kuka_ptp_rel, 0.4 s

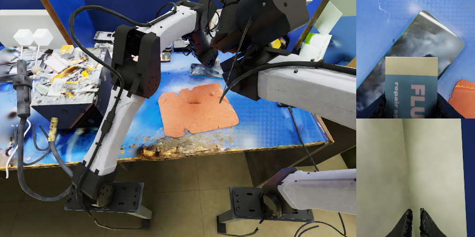R joints 38 75 52 61 45 78, 356 -111 457, 87 -23 43, 47 16 -87, 10. L joints -28 147 137 -58 13 25, 497 -78 66, 22 -37 -90, -83 -55 2, 37. Camera -75 1 562, 53 5 -85, 5 -100 -3

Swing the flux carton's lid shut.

R: GRIP(11.1)
L: PTP_REL {A1 0.05, A2 0.38, A3 0.64, A4 -0.58, A5 0.15, A6 0.20}
L: GRIP(34.4)
